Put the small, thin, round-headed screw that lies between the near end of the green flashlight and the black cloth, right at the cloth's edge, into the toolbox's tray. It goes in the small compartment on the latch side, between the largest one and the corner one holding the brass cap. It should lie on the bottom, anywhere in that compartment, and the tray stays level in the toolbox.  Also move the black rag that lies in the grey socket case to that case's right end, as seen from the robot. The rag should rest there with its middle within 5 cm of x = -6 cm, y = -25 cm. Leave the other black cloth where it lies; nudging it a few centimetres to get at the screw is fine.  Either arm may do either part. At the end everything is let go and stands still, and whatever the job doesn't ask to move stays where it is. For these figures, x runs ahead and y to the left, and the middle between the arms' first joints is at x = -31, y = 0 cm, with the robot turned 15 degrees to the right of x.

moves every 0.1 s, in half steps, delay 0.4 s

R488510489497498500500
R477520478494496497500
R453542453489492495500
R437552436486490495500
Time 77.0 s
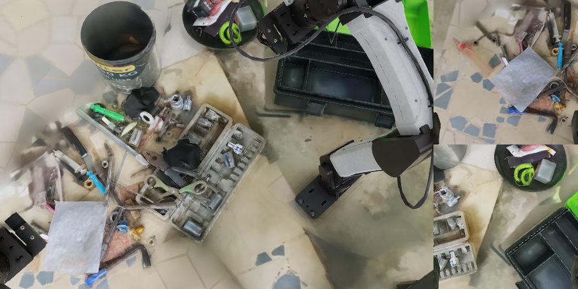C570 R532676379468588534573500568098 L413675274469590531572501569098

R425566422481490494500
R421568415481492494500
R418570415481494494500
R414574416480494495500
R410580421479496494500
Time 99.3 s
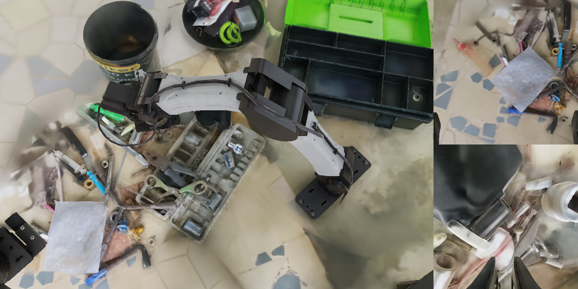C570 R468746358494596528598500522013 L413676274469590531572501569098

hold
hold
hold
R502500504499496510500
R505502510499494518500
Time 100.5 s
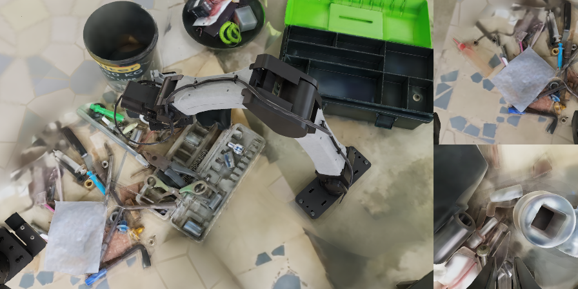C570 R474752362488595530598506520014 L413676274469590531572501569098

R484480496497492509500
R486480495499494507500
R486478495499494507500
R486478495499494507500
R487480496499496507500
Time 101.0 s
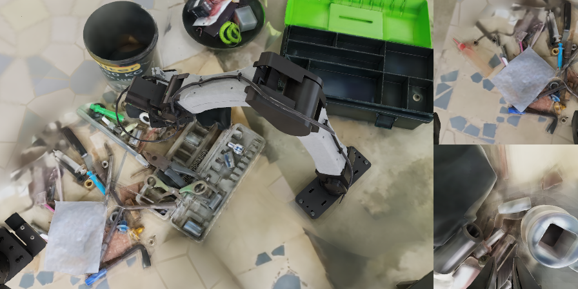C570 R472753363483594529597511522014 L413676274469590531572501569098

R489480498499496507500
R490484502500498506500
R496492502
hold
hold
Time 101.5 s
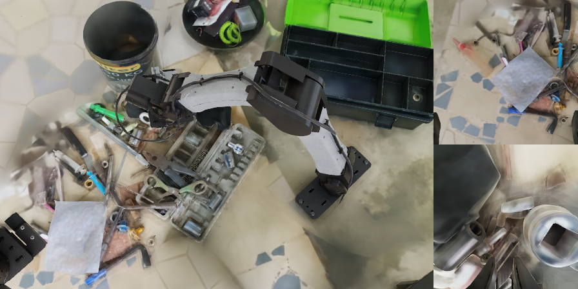C570 R471751363480594528596513524014 L413676274469590531572501569098

R501504501
R501504501
R501502501
R503504503
R503504503
R501502501
R499504501496490502500
R496504502489480506500
R493504499482472508500
R493504499478466509500
R493508493482470508500
R488510486488476507500
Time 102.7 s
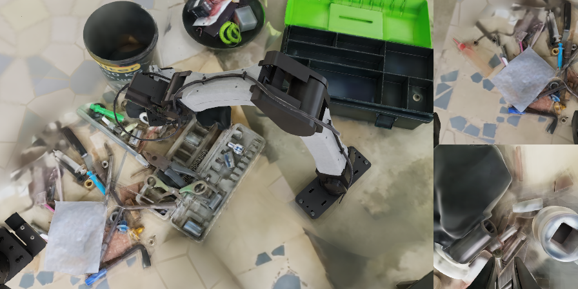C570 R470750363478594526595515528014 L413676274469590531572501569098

R490508485492484506500
R492508485493488504500
R495510487494492503500
R498510490496494502500
R498510490
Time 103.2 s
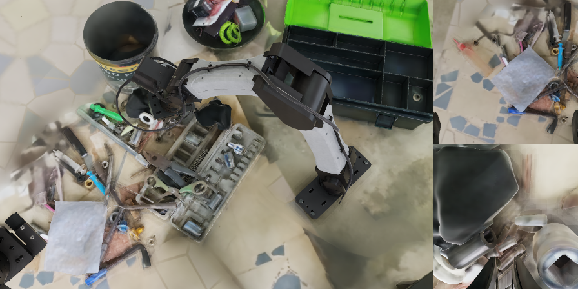C570 R469750365472595515590521537014 L413676274469590531572501569098

R501510493
R503510494
R504510496
R506508497
R504508498
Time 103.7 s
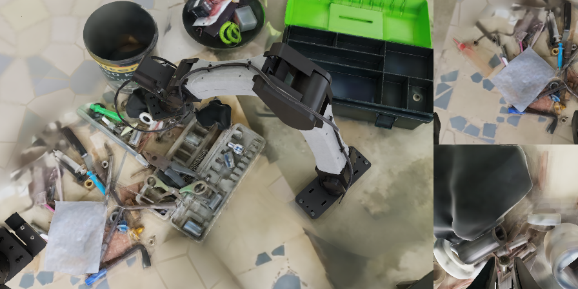C570 R468750364470594512589523540014 L413676274469590531572501569098

R504506498
R503504500
hold
hold
hold
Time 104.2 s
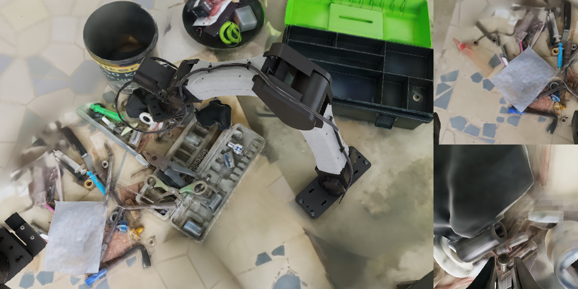C570 R469751363470595511589523540014 L413676274469590531572501569098

hold
R499504501
R497506500
R496508502
R496506502
R493502502
R496504502
R496504502
R496504502
R496504502
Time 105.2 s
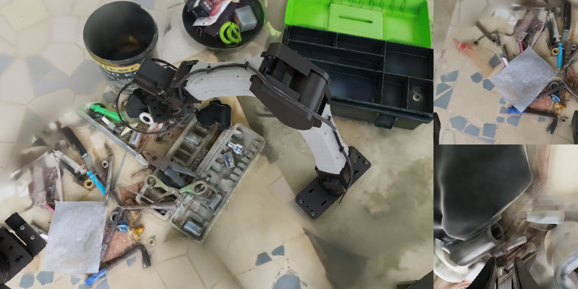C570 R469752363470595511589523540014 L413676274469590531572501569098

R497504500
R497504500
R497506500
R497506500
R497506500
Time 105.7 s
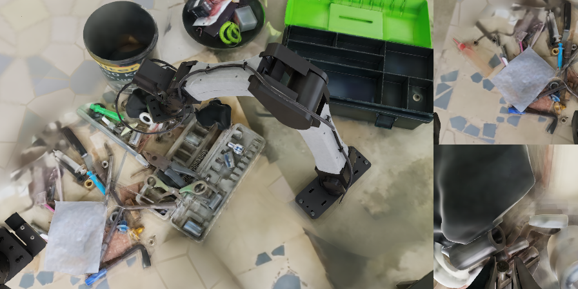C570 R468753363470595511589523540014 L413676274469590531572501569098

R497506500
R497506500
R497506500
R497506500
R500500500
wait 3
R500500500500500500495
R500500500500500500495
R500500500500500500495
R499500499500500500495
R499500499500500500495
R499500499500500500495
R500500500500500500506
hold
hold
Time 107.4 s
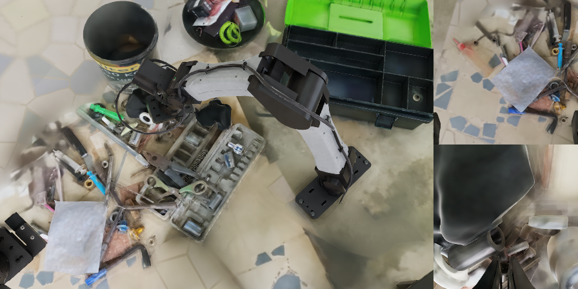C570 R468753363470595512589523540008 L413676274469590531572501569098

hold
R501492499
R506486497
R507480496
R508474494
R507474496
R506474497
R506474497
R506474497
R506474497
R506474497
R506474497
R501476499
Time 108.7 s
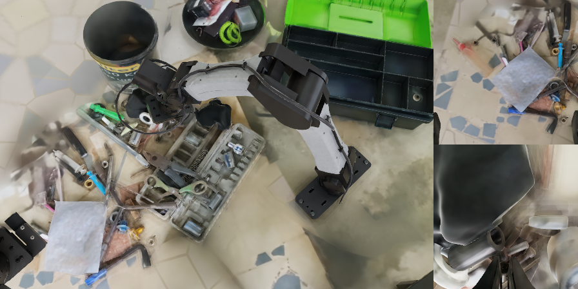C570 R468753363470595512589523540008 L413676274469590531572501569098

R497482500
R496490502
R494496503
R494498503
R494498503
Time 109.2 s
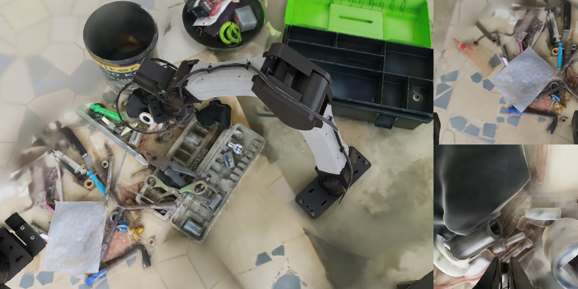C570 R470751362471595511589522540008 L413676274469590531572501569098

R494498503
R494498503
R496498502
R497498503
hold
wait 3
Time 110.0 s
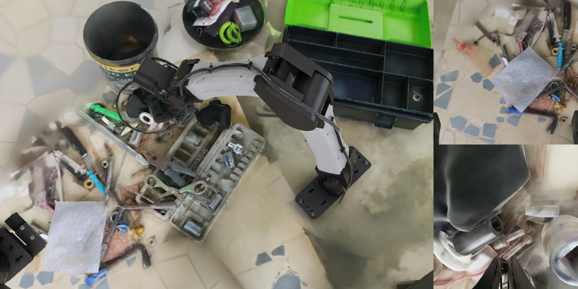C570 R469750363471595511589523540008 L413676274469590531572501569098

hold
R503488500
R503474500
R504446498
R506422497
R521388501
R541366503499502499500
R589378510494510492500
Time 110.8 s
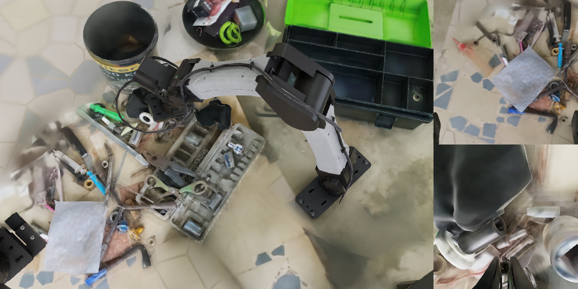C570 R470748363470595512589523540008 L413676274469590531572501569098

R628400516488514486500
R663438522485518481500
R679466517484518476500
R684490508481516474500
R681498506479514475500
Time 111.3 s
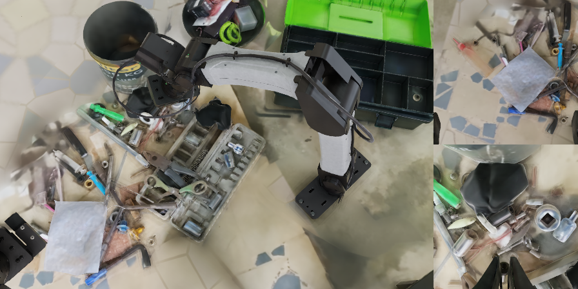C570 R476722365466593514589527537008 L413676274469590531572501569098

R677502507479512478500
R676504506480512481500
R673506503480510481500
R670508500478508482500
R668510499477506484500
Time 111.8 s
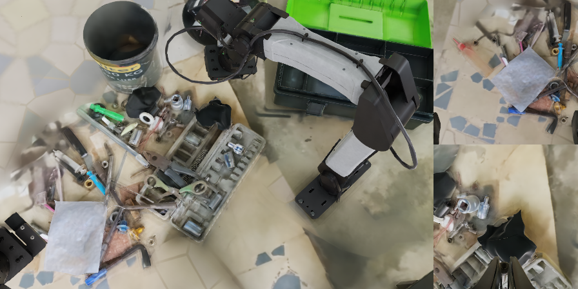C570 R511713373476596514596521518008 L413676274469590531572501569098

R665512496477506484500
R664512489477504487500
R661512484476502488500
R659512474477502489500
R656512471478502491500
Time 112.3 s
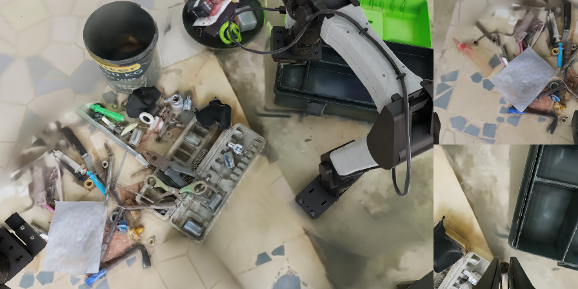C570 R547711379487598512599514499008 L413676274469590531572501569098

R650516465480500492500
R646518464480500492500
R629520465481498494500
R614520467483496495500
R590524474486494498500
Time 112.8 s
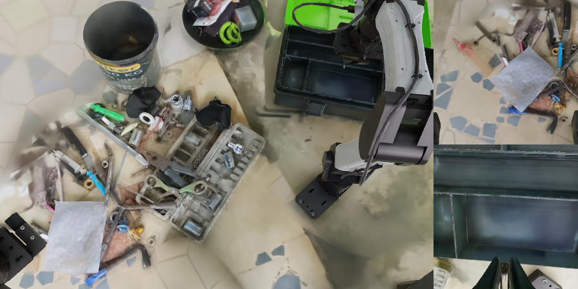C570 R582712377494600506598506483008 L413676274469590531572501569098

R574528482489490500500
R546530491493490502500
R527530498494490503500
R508524500494490503500
R500524497492492506500
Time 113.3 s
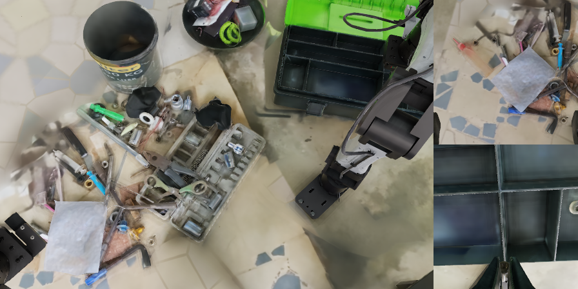C570 R605716370499600499597501477008 L413676274469590531572501569098

R496522493492496506500
R496522493490496507500
R495520490490498507500
R494518492490498507500
R494516492490498507500
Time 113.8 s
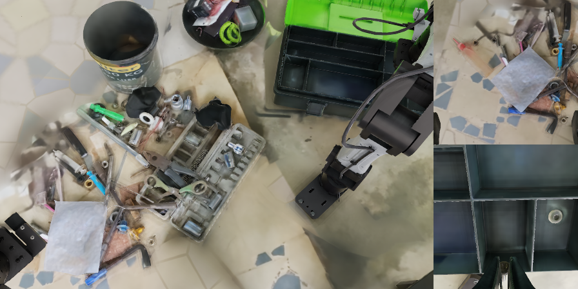C570 R609717371501600501598499480008 L413676274469590531572501569098

R494512492495498506500
R494506492
R496500493
R497498497
R499496499
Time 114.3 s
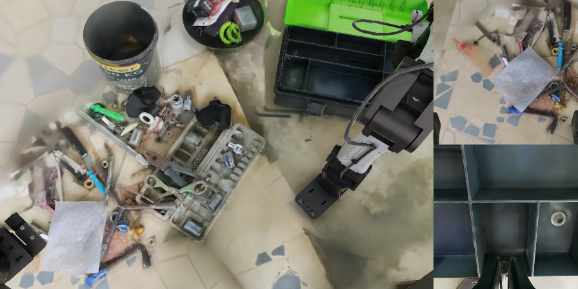C570 R609720371499600498598500481008 L413676274469590531572501569098

hold
hold
hold
hold
hold
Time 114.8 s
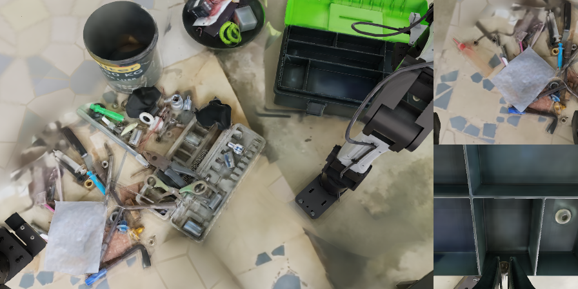C570 R608720370498600496598501482008 L413676274469590531572501569098

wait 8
R503516500
R504536498
R506560497500502497500
R503578497
R504570501
R507560507
R509546508
R507542504
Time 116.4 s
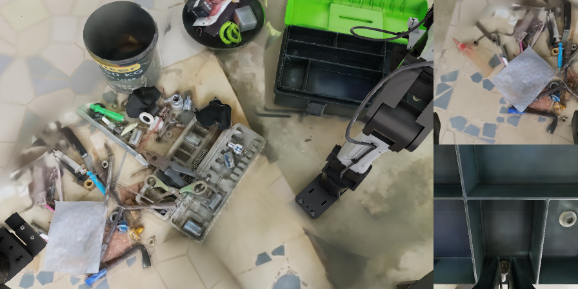C570 R608726369497600495598502481008 L413676274469590531572501569098

R504534501
R501528499
R501524496
R500522494
R498522493
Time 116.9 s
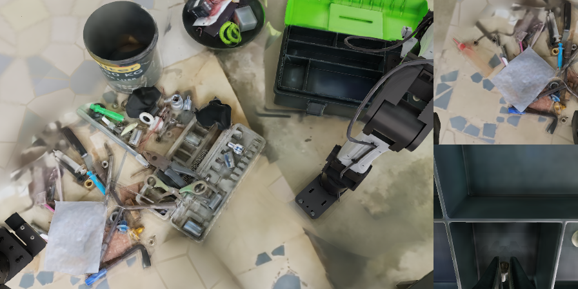C570 R609732370499600498598500481008 L413676274469590531572501569098

R498522493
R498520493
R501512496
R501504499
hold
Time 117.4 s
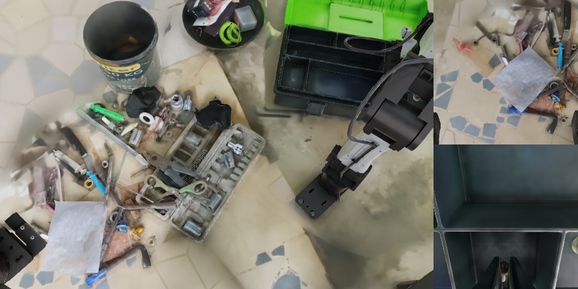C570 R609734370499600498598500481008 L413676274469590531572501569098

hold
R500500500500500500514
R499500499500498500509
R499488499500498500505
R499476499
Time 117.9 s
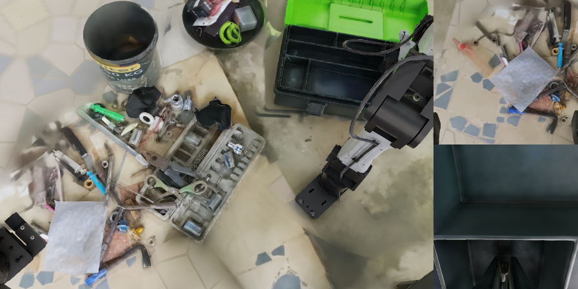C570 R609736370499600497598500481008 L413676274469590531572501569098

R499446499
R500418500
R503394503503500500509
R497386497503500500509
R491396489499500501515
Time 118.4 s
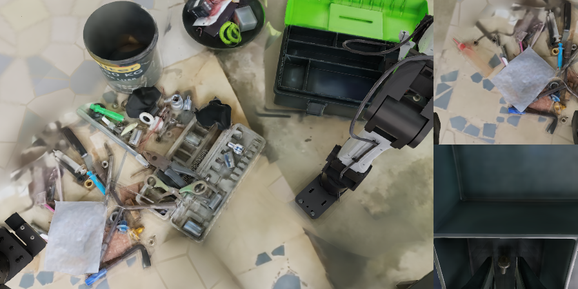C570 R608735369498600496598501481018 L413676274469590531572501569098

R488410483497498503510
R487432482497498503509
R487448482497498503505
R490466485
R491474489
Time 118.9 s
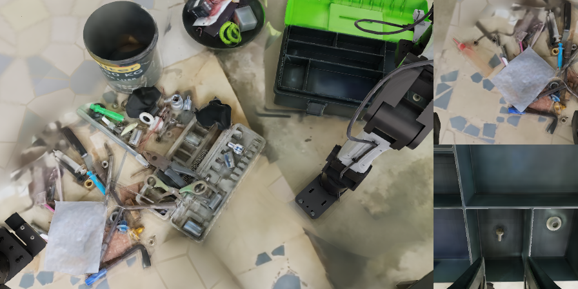C570 R611717372500600498598500481035 L413676274469590531572501569098

R496478493
R497478494
R499478499
R499478499
R500482500
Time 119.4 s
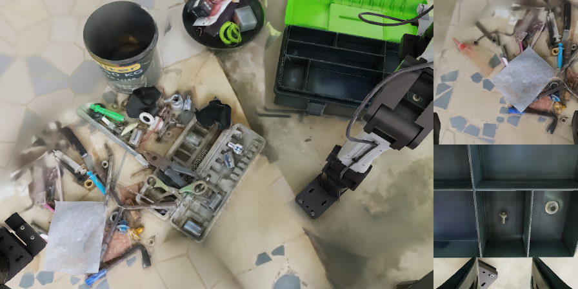C570 R609713370498600495598501481040 L413676274469590531572501569098

R499488499
R499494499
hold
hold
hold
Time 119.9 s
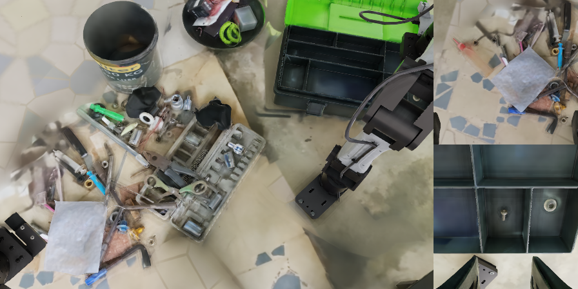C570 R609711370499600497598500482040 L413676274469590531572501569098

hold
hold
hold
hold
hold
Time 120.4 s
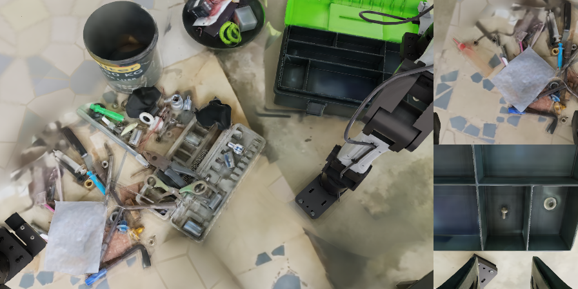C570 R609711370499600497598500482040 L413676274469590531572501569098

hold
hold
hold
hold
hold
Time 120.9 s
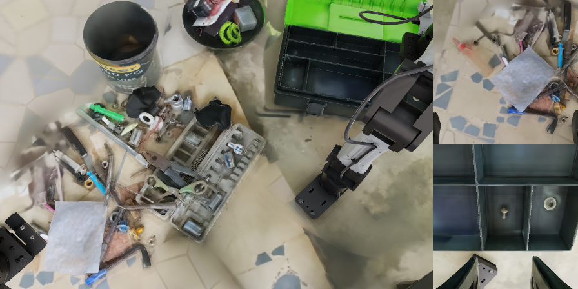C570 R609711370499600497598500482040 L413676274469590531572501569098

hold
hold
hold
hold
hold
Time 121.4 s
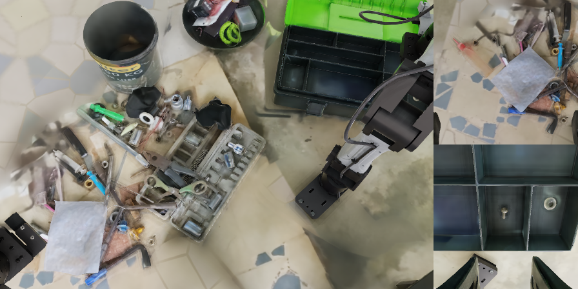C570 R609711370499600497598500482040 L413676274469590531572501569098

done
